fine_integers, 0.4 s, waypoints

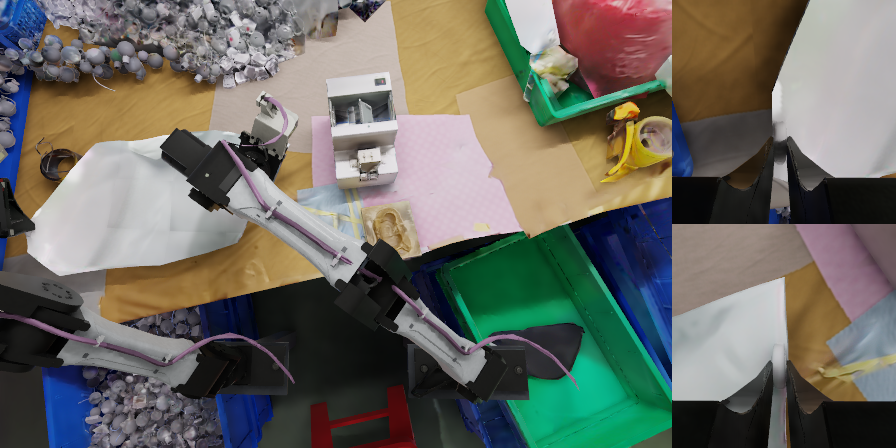R 372 152 100, 62 -24 -74, -48 -87 -12, 9. L 259 604 115, 35 2 -94, 0 -100 -2, 9. Camera 116 -3 780, 21 4 -98, 1 -100 -4
37203,15185,9996,27616,-7873,10942,921,25863,60367,11543,-30725,126,-5503,899

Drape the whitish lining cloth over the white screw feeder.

38471,13202,20859,28069,-8822,13146,0,27503,57716,21129,-29149,837,-6335,0
